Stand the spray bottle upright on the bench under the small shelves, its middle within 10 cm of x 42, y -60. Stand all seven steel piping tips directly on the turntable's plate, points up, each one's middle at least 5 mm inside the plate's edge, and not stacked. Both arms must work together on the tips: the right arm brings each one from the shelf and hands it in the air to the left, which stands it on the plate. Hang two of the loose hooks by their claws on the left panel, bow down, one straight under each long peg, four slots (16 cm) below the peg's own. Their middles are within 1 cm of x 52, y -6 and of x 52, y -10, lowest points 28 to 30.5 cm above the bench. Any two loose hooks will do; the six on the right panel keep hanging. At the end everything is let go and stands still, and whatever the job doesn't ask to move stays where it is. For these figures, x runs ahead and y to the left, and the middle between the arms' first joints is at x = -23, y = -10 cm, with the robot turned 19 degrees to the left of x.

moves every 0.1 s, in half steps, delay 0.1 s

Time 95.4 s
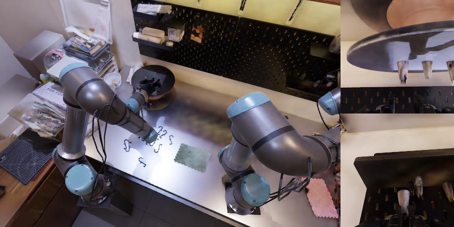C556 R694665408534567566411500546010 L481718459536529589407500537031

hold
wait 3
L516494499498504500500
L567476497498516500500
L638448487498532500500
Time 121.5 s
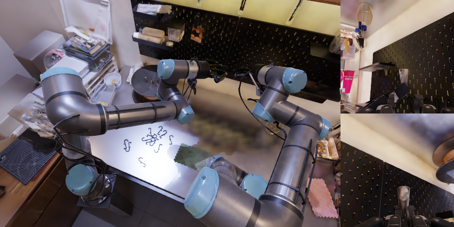C556 R583660420476557578404500471011 L569656414591529529469500595030

R493500497
hold
hold
hold
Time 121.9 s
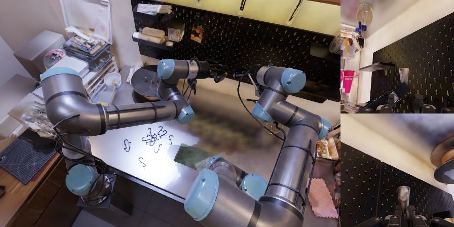C556 R582660420475557578405500470011 L569656414591529529469500595030

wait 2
L507510503
L513520505
L520528508
L522532510
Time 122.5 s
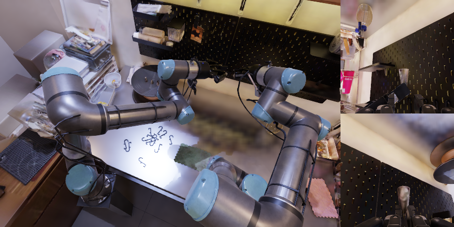C556 R582661420475557578405500470011 L569657414591529529469500595030

L524534509
L527536511
L527536511
L526536509
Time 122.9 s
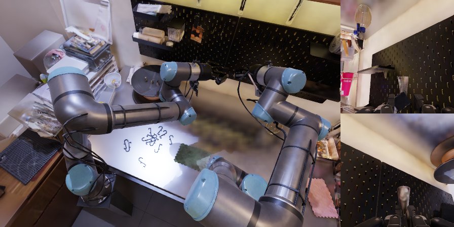C556 R582660420475557578405500470011 L572661416591529529469500595030

L528532509
L528528509
L528522509
L526520509
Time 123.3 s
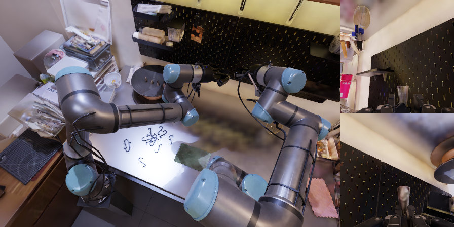C556 R582660420475557578405500470011 L575664417591529529469500595030

L526516507
L524514505
L519512504
L517508505
